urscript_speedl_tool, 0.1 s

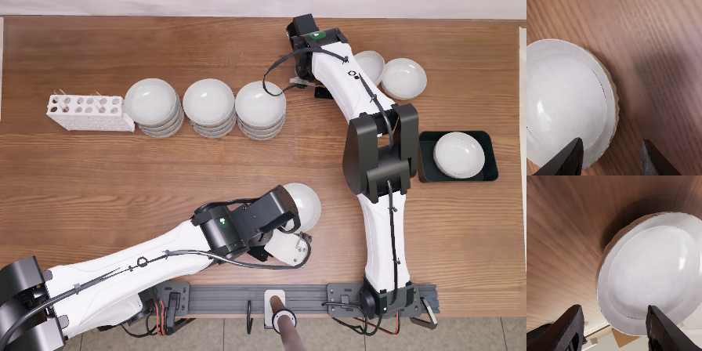R 210 709 444, 61 75 26, 13 -42 90, 39. L 36 699 83, 42 90 12, -39 29 -87, 37. Camera 785, 1 96 28, 100 -1 0

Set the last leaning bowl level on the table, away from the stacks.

speedl(in_tool([0.000, 0.000, 0.000, 0.00, 0.00, 0.00]), a=5) # right
rq_move(155) # right
speedl(in_tool([0.000, 0.000, 0.000, 0.00, 0.00, 0.00]), a=5) # left
rq_move(155) # left
